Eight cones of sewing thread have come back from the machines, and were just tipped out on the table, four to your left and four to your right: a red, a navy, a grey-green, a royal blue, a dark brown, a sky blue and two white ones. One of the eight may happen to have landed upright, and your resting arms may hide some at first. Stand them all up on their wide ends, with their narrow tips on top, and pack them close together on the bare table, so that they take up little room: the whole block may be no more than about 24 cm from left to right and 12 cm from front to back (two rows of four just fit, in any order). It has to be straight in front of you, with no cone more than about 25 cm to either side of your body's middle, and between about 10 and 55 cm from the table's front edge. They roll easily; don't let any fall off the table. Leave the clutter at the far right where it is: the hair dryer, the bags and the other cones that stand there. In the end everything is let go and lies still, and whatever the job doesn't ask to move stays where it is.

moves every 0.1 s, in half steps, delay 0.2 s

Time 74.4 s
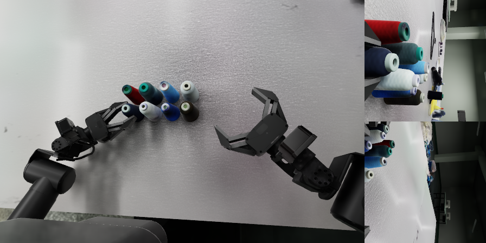C576 R504625281431512571572502570106e582558216 L434661287585515551552498415043e370614188

L502504500500500498518
L502502500500502500516e491498506
L502500500500502500505e489498504
hold
hold
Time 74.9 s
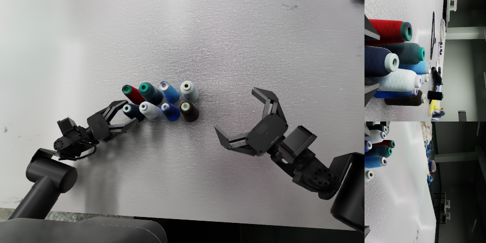C576 R504625281431512571572502570106e582558216 L435662287585514551552498415059e370614189

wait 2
L493488493
L486476489
L463450479
L447426470
L438426463
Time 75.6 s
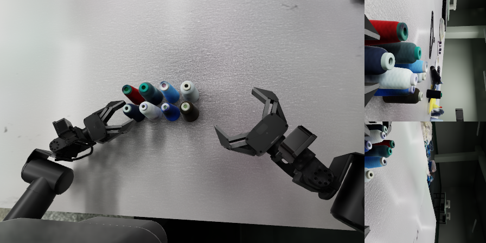C576 R504625281431512571572502570106e582558216 L433658285585514551552497414059e366612186

L439436461
L455464470498500502540
L474486483498500502540
L484494489500500500537
L486494493500500500518
